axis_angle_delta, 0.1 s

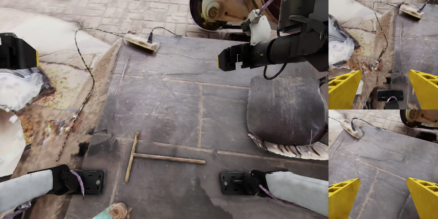R 379 -239 211, 59 21 -78, 28 -96 -5, 94. L 281 349 304, 47 -2 -89, -2 -100 1, 94. Camera 54 -10 548, 39 1 -92, 1 -100 0

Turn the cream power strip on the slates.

right position: 3.7 3.5 -0.8; rotation: 0.40 -0.77 0.50 9.1
